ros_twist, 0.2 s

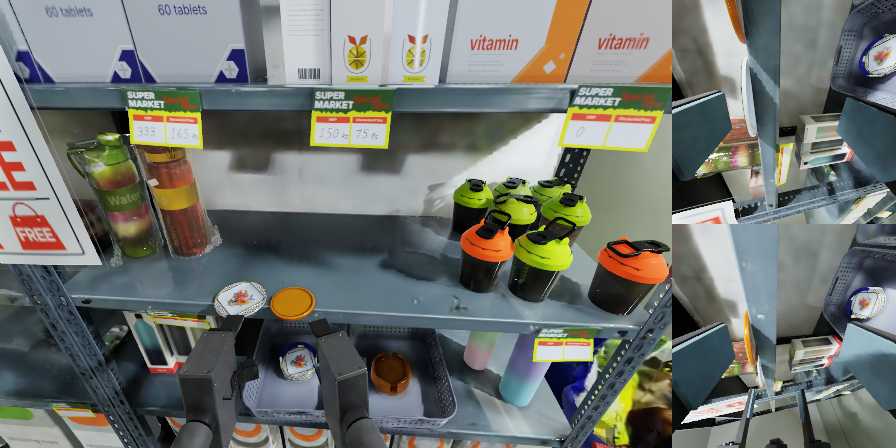R 438 26 355, 92 33 -20, -19 -7 -98, 82. L 446 177 359, 98 -1 -18, -18 2 -98, 81. Base. Camera 62 2 823, 87 0 -50, 0 -100 0

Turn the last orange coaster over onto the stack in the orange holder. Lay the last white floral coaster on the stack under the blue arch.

right_twist: {linear: {x: -0.003, y: 0.036, z: 0.060}, angular: {x: 0.01, y: -0.02, z: 0.03}}
right_gripper: {position: 0.082}
left_twist: {linear: {x: 0.000, y: 0.010, z: 0.052}, angular: {x: 0.00, y: 0.00, z: 0.00}}
left_gripper: {position: 0.082}
cmd_vel: {linear: {x: 0.000, y: 0.000}, angular: {z: 0.00}}
